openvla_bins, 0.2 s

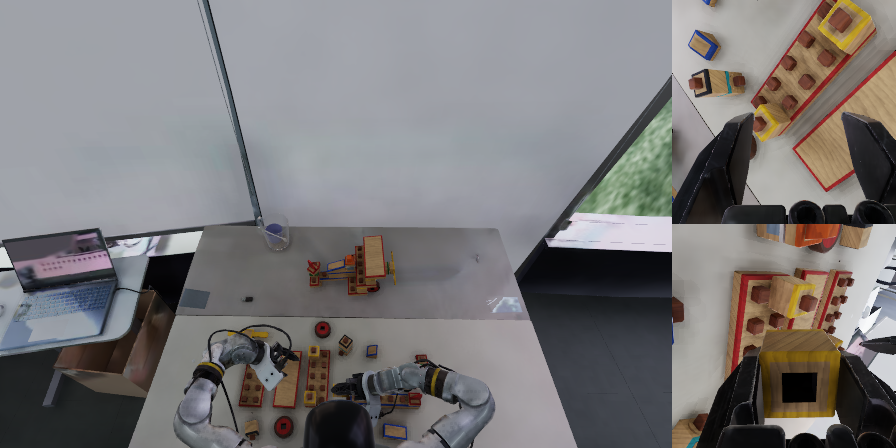R 8 437 927, -76 37 53, -65 -34 -68, 31. L -124 386 942, 65 49 58, -63 78 4, 49. Camera 1086, -2 -65 -76

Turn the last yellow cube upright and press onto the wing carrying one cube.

119 111 127 141 94 149 0 145 129 123 103 142 96 156
